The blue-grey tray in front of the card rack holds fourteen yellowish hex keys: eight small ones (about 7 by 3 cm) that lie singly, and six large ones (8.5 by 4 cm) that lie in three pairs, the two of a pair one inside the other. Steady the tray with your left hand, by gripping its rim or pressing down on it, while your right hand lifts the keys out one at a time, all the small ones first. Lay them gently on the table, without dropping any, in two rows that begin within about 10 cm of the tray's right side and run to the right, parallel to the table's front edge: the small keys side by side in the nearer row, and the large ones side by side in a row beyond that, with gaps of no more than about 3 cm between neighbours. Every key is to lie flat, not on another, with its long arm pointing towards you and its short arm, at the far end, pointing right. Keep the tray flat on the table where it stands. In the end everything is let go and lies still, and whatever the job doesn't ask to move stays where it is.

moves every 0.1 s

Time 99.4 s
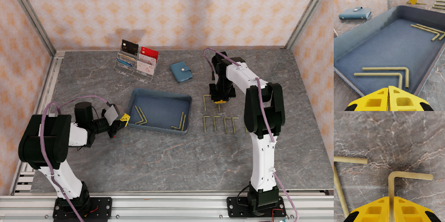C560 R557735396500600504600500502004 L465725373580536548549507413000

R500499510508499502496 L496519492490497502500
R499497508507499502496 L496519492490497503500
R500495507506500501496 L496519492490497503500
R500495507505500501496 L496519492490497502500
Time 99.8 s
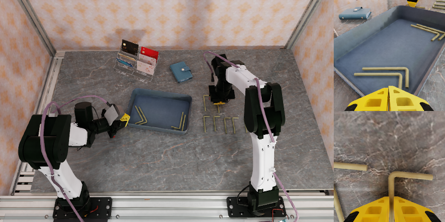C560 R557737397499600506600501503004 L465725373580536548549507413000

R500498506505500501496 L496519491490497502500
R500501503504500500496 L496519491490497502500
R500503501 L496519492490497503500
R500503501 L496519492490497503500
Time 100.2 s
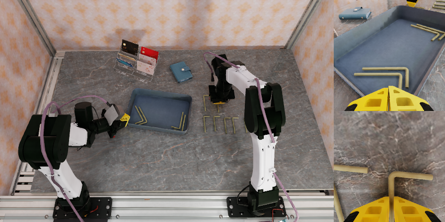C560 R557737398499600508600501503004 L465725373580536548549507413000

R500502501 L496519492490497502500
R501503501 L496519491490497502500
R501503501 L496519491490497502500
R501503501 L496519492490497503500
R501503501 L496519491490497503500
R501503501 L496519492490497502500
R501503501 L496519491490497502500
R500495500501500500514 L496519491490497502500
R499487500500500500506 L496519491490497502500
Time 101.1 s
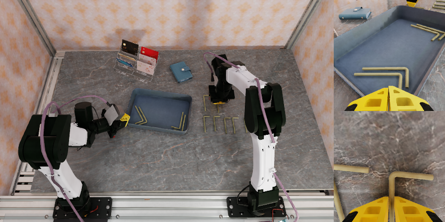C560 R556737398498600508600502503010 L465725373580536548549507413000

R500478500500500500507 L496519492490497503500
R501469501 L496519492490497503500
R497443490498503498515 L496519492490497502500
R493421477495506498513 L496519491490497502500
